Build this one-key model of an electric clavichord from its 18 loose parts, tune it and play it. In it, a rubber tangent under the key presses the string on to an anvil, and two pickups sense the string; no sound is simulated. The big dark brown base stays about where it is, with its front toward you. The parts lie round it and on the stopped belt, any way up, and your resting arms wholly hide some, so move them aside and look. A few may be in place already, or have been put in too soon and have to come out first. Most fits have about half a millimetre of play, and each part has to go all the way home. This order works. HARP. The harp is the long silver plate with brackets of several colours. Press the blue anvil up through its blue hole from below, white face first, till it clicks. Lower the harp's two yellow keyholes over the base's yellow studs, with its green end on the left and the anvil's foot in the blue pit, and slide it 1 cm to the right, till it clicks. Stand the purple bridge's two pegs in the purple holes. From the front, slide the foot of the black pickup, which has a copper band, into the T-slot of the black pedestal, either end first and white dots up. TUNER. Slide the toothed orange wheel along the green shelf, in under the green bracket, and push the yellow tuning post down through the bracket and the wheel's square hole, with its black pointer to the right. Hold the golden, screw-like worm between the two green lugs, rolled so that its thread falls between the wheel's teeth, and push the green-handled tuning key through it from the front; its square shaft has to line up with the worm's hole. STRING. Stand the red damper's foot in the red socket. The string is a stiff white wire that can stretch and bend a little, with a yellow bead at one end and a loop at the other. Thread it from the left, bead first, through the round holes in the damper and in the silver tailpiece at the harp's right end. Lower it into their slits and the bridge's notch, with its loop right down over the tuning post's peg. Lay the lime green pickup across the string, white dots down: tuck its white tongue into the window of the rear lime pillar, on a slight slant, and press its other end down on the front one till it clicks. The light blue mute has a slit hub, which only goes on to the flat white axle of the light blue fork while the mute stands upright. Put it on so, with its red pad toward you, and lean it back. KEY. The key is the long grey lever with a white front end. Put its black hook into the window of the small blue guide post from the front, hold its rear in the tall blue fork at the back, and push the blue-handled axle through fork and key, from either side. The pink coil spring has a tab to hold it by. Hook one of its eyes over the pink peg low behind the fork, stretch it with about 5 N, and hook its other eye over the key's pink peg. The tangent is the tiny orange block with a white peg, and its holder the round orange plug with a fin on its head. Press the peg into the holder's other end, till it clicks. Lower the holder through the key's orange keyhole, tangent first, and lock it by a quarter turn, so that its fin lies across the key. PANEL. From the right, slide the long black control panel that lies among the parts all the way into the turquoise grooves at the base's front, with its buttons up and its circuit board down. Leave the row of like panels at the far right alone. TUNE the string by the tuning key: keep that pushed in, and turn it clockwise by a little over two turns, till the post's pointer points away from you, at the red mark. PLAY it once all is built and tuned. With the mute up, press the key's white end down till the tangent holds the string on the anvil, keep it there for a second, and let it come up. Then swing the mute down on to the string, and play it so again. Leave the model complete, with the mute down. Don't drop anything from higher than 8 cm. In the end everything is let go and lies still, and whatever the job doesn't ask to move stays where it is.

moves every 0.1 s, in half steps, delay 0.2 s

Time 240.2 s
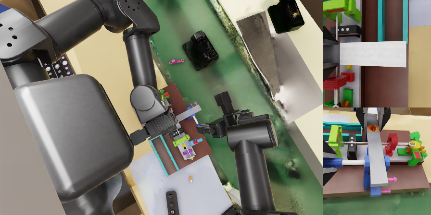C579 R538704263445584502577550539016e547620193 L508705268520598510455500589026e469627341

R495498506 L502502501
R495498506 L502500501
R496500509
R496500509 L500498500
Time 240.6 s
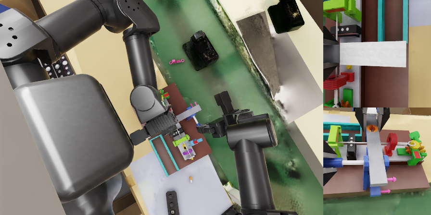C579 R538704263445584501578550539016e547620194 L508705269520598510455500589026e469627341

R494498508 L500500500
R500500500
R500500500500500500490
hold
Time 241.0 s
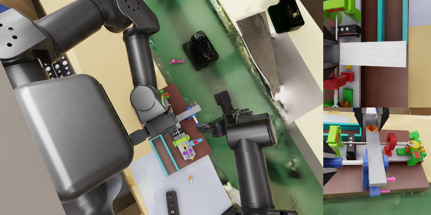C579 R538704264445584501578550538016e547620194 L508705269519598510455499589026e469627341

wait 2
R498500504
R496502504502498501490 L502500501
R496502504 L502498501
R496500504 L500496500
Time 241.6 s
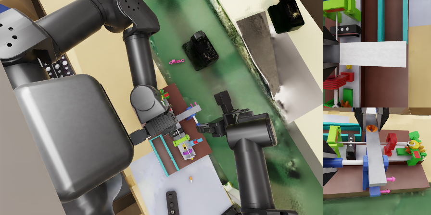C579 R538704264445584501578550538016e547620194 L508705269519598510455499589026e469627341

R496500504 L498498499
R497500505 L497500496
R496500504 L496502498
R496500504 L498504499
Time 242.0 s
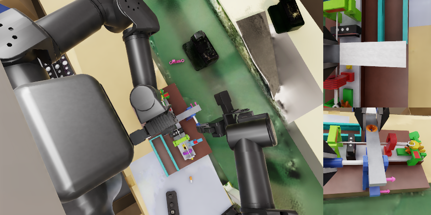C579 R538704264445584501577550538016e547620194 L508705269520598510455500589026e469627341

R496500504 L500504500
R495500506 L502502501
R496500504 L502500501
R496498504 L502496501
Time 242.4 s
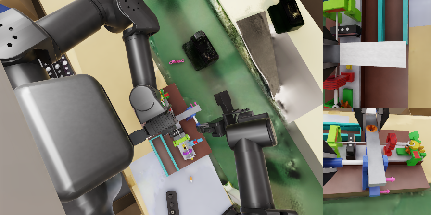C579 R538704264445584501577550539016e547620194 L508705269520597510455500589026e469628341

R496498503 L500498500
R496498503 L498498499
L497500496
L496502498
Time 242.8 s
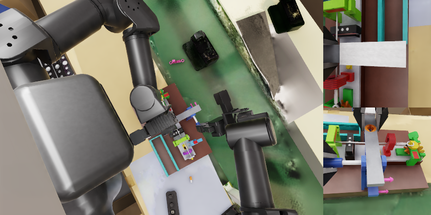C579 R538704264445584501577550539016e546620194 L508705269520598510455500589026e469627341

L498502499
R499500502 L500502500
hold
hold
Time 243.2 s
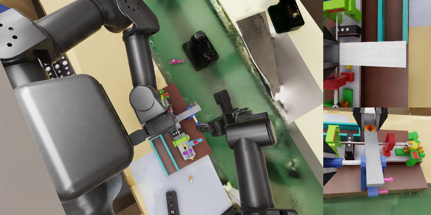C579 R538704265445584502577550539016e546620195 L508705268520597510455500589026e469628341

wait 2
R498500504 L500500500501500503518
R497500505 L500500500501500503518
R497500505 L500500500500502500514
R497500505
R496500509
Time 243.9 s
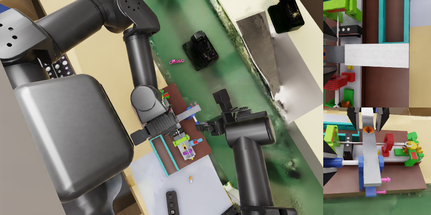C579 R537704266445584502577550540016e546620195 L509705269520598510455499589040e470627341

R494500513
R496500509
R496500507
R496500509
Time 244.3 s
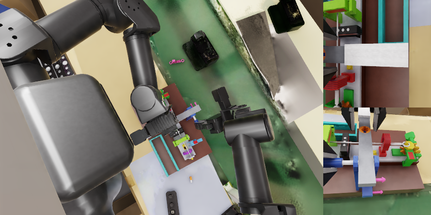C579 R536704267445584502577550540016e546620197 L509705268520598510455500590043e470627341

R495500511
R496500509
R496500507
R496500509
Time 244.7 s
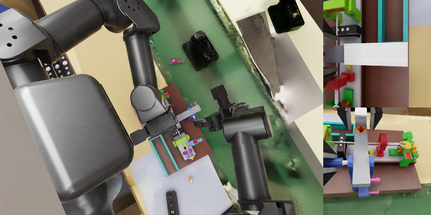C579 R535704269445584502577550540016e546621199 L508705269519598510456499590043e469627341

R496500509
R496500507
R497500505
R496500507
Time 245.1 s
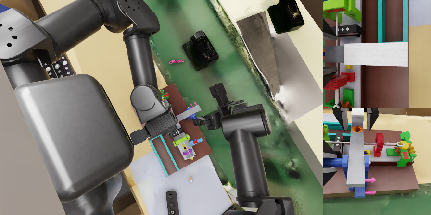C579 R534704271445584502577550540016e546621200 L508705269519598510456499590043e469627341

R497500505
R500500500
hold
hold
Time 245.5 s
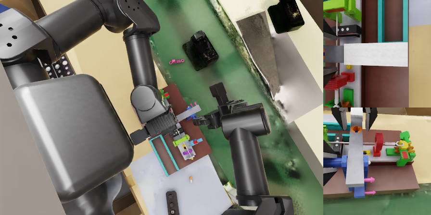C579 R534704271445583501577550539016e545621201 L508705269519598510456499590043e469627341

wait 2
R500500500500500500514
R500500500500500500508
R512484499500500500507 L496480498
R526470497 L495460497
R535460497 L497448496
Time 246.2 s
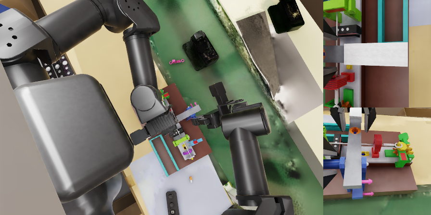C579 R534703272444583501576551540024e546621201 L508705269519598510456499590043e470627341

R538460496 L497448496
R527476495 L501468498
R517494497 L503488499
R509502496
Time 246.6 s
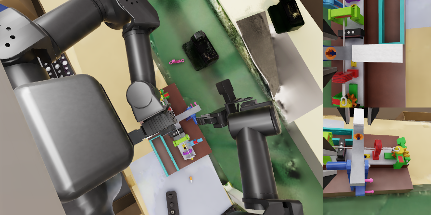C579 R538696272444583502576551540024e547617200 L507696268519598510456499590043e470624342

R507504495
R507504495
R507502495
R506502496
R505502498
hold
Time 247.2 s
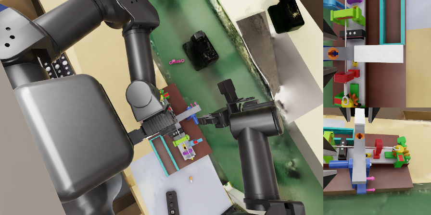C579 R539695272444583502576551540024e547616200 L507695268519598510456499590043e470624342

hold
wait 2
R498494486501502494500 L503500521501502498500
R498488472504504488500 L504500542503502495500
R492474449507506481500 L506500577504504491500
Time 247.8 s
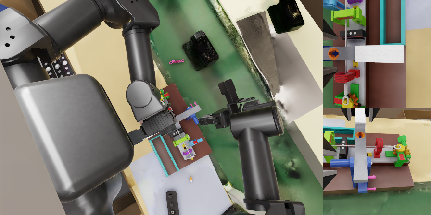C579 R539695271445584502578550539024e547616198 L507695268520598510456500590043e469623343

R490466430508508475500 L505500598503508490500
R485468401510510471500 L508500627504508487500
R479474380511512470500 L511500640507508486500
R477486368510512476500 L507500647507508486500
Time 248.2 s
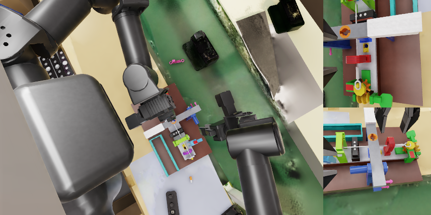C579 R539691259460591508587534536024e547613182 L508695283527596510461502592043e459617353

R475496367509512482500 L509498648506508483500
R474502364511514487500 L508498649507508486506
R474500364513512491500 L507498648507508486506
R477510370517512493500 L510518641508506484506
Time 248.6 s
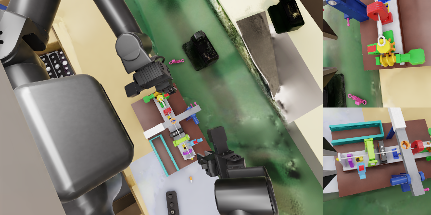C579 R536689234478596518594516529024e537609152 L510695310539591510470503595044e439608364

R477522379520514496500 L506540632507506486500
R477546397522514500500 L498582602504508487500
R481566417524514501500 L495612578504508487500
R482572428523512503500 L486626555504508493500
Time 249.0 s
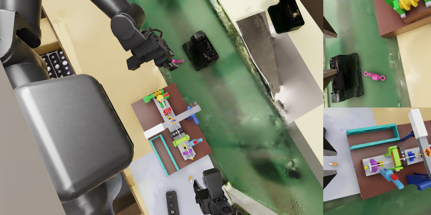C579 R533691211486593535597505524024e514597126 L514700337552585511477502597050e425605367

R484568438521510502500 L487618545504508493500
R487556451517508502500 L489594535504508493500
R487548458514508503500 L487580527502506496500
R492532476511504501500 L494554517
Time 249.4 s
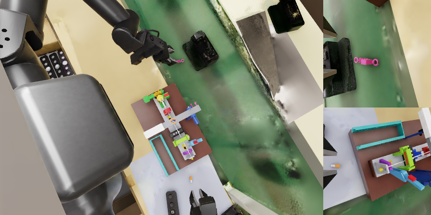C579 R532703199490585552598501517024e505592122 L515720349561579510483501599050e426613365

R493524483504502500500 L495538511502502501500
R496510496 L496518503e498516495
R496504498 L496510500e495510497
L496504498
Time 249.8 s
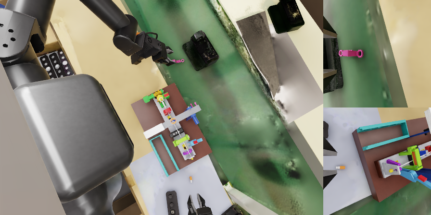C579 R531709195492581558599499514024e506594122 L514730353562578509486500599050e429618364

L497502501
hold
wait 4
L504516502498502499482
L506528501498502499482
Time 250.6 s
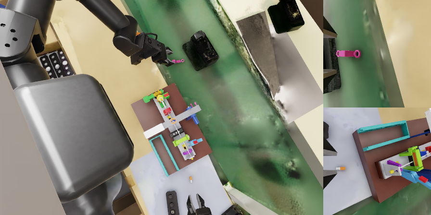C579 R530709194492581558599500515024e506594122 L514730352562578509486500599050e428619363

L505528498500500500488
L507524495500500500489
L506520496498500499491
L506518496498502499494
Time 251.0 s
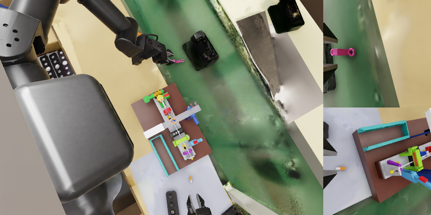C579 R530709194492581558599500515024e506594122 L515735353563578509486500599032e430622362

L506516496
L506516496
L506514496
L504512497
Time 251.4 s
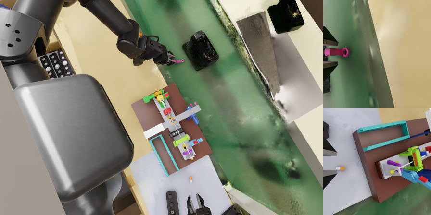C579 R530709194492581558599500515024e506594122 L516738353563577508487501599025e432624361

L504508496
L503504495500500500476
L502502496500500500476
L502500496500500500487
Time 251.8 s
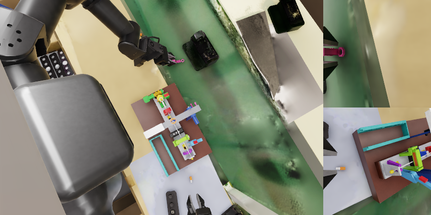C579 R530709194492581558599500515024e506594122 L516740353563577508487500599020e434626360

L502500496500500500491
L502500496500500500491
L501500498500500500491
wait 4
L501480498
L501458498
L505452489485488508491
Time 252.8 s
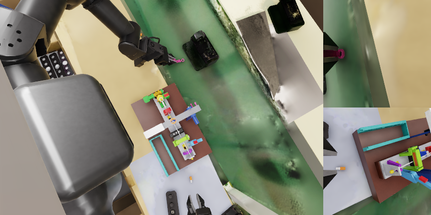C579 R530709194492581558599500515024e506594122 L516739353563578508487500599011e434625360

L510456476471476514491
L521460457460468518491
L522468451455464522491
L525470445453462523491
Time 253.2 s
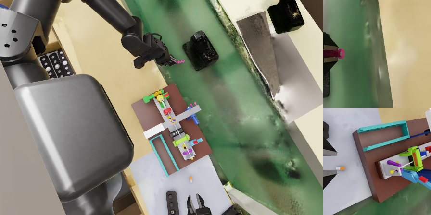C579 R530709194492581558599500515024e506594122 L516732348555584502474514596011e433620362

L526470448453462523491
L523474449452462525491
L523476449452462525491
L523476449452462525491
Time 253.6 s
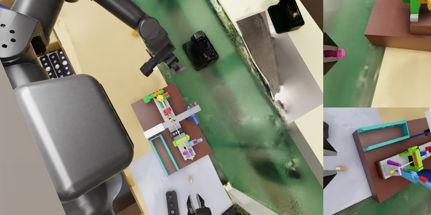C579 R530709194492581558599500515024e506594122 L520727335540590483444538574011e438619362

L519480449452462525491
L517480448454462526491
L516482445453460528491
L517482444451460527491
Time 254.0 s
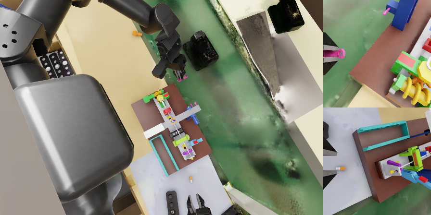C579 R530709194492581558599500515024e506594122 L524721323530587460419545537011e443622359

L514484445451462527491
L512484445451462527491
L514484445451460527491
L510486449456464525491
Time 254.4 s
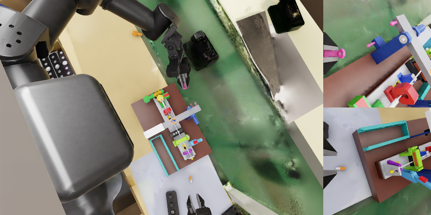C579 R530709194492581558599500515024e506594122 L528716311529573438406534496011e444627357

L509488451460468522491
L507490459467474517491
L505492467473480513491
L504496479482486509491
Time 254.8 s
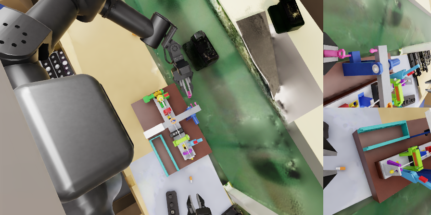C579 R530709194492581558599500515024e506594122 L531712301535557426407511464011e443632354

L502498487490492506491
L500500496496496504491
hold
hold
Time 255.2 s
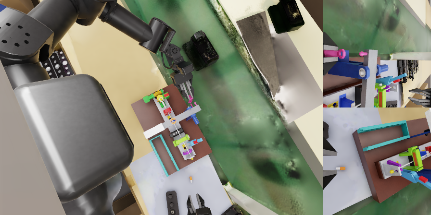C579 R530709194492581558599500515024e506594122 L532711297539550423410501455011e442634353

hold
L502498496
L505496494
L507494495
L507494495
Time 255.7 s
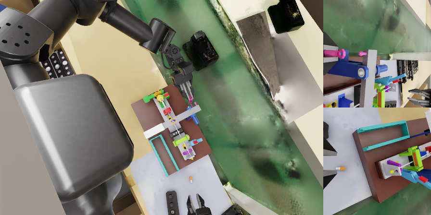C579 R530709194492581558599500515024e506594122 L531711296538550423411500455011e442634353

L504496496
L504498496
hold
L503500499
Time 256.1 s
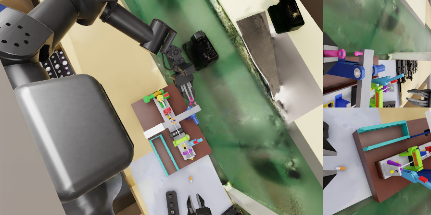C579 R530709194492581558599500514024e506594122 L532710295538550423411500455011e442634353

hold
L502502501
hold
L504502502
L504500502
hold
L502500496
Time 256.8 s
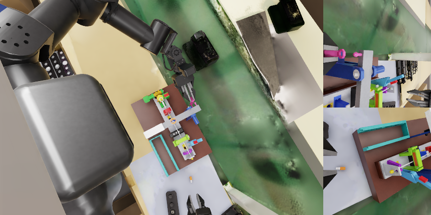C579 R530709194492581558599500514024e506594122 L533711295539550423411500455011e443634353

L504500493
L504500491
L504500493
L503500495
L503498495
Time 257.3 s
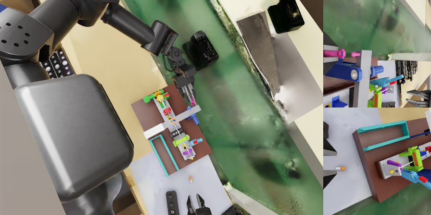C579 R530709194492581558599500514024e506594122 L533711294539550423411500455011e443635353

L502498496
hold
hold
hold
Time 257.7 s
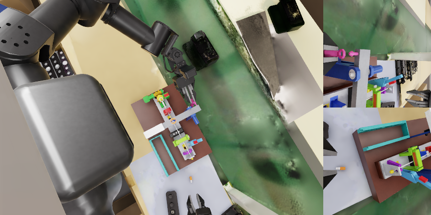C579 R530709194492581558599500514024e506594122 L534711293539550423411500455011e444635353

L502496501
L502494501
L499492502
L497492505
L499488506
L500488504
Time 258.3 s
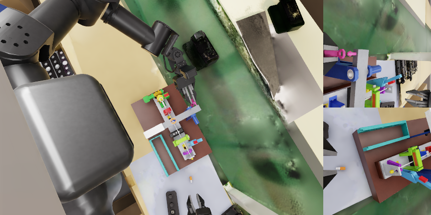C579 R530709194492581558599500514024e506594122 L534710293539551423411500455011e443634353

L501486503
L501484503
L501488503
L501492503
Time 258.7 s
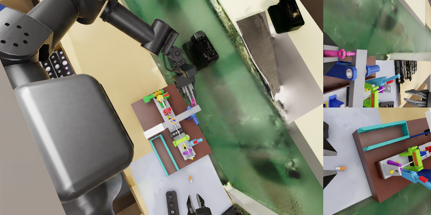C579 R530709194492581558599500514024e506594122 L533708293538551423411500455011e443633354

L502494501
L502496501
L502496501
L502496501
L502496501
L502496501
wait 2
L503496499
L503496499
L502496496
L503496495
L504498493
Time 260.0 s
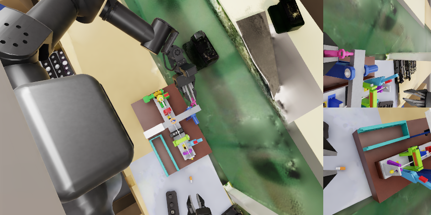C579 R530709194492581558599500514024e506594122 L533707293538551423411500455011e442632354

L504498491
L505498489
L505498489
L505498489
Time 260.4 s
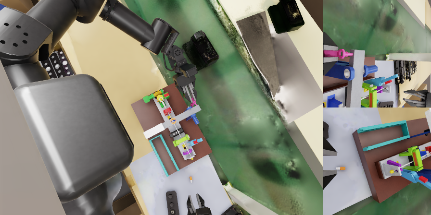C579 R530709194492581558599500514024e506594122 L534707293539551423411500455011e443632354

L504498488
L504498488
L504498487
L504498487
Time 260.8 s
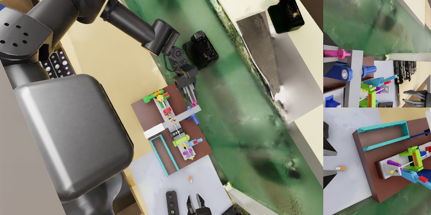C579 R530709194492581558599500514024e506594122 L534707292539551423411500455011e443633354

L504496487
L503498490
L504498493
L504498493
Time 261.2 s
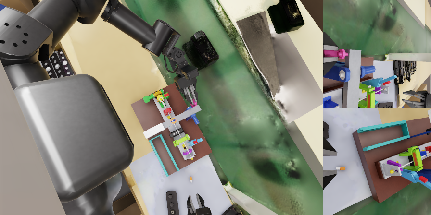C579 R530709194492581558599500514024e506594122 L535707291539551423411500455011e444633354

L501498494
hold
hold
hold
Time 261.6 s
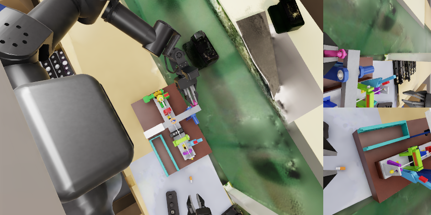C579 R530709194492581558599500514024e506594122 L535707290539551423411500455011e444633353

hold
L501502498
L501504498
L500508500
L499508502
L499506502
L499504502
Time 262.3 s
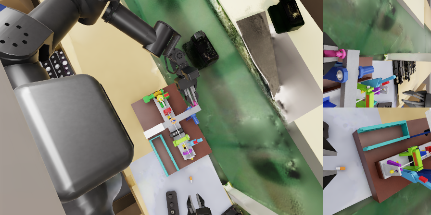C579 R530709194492581558599500514024e506594122 L535707290539550423411500455011e444633353

L499504502
L499504502
hold
hold
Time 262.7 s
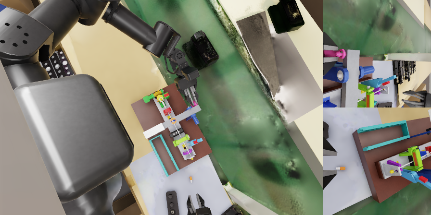C579 R530709194492581558599500514024e506594122 L535707290539550423411500455011e444634353

hold
L500502500500500500514
L500502500500500500514
L499502502500500500511
L496506503
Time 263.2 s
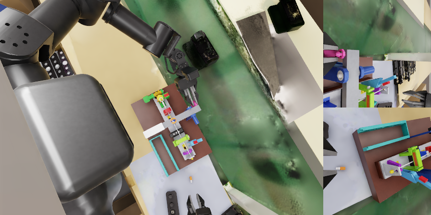C579 R530709194492581558599500514024e506594122 L536707290539550423411500455016e444634353

L496506503
L495504502
L496504500
L493486510
L489466517
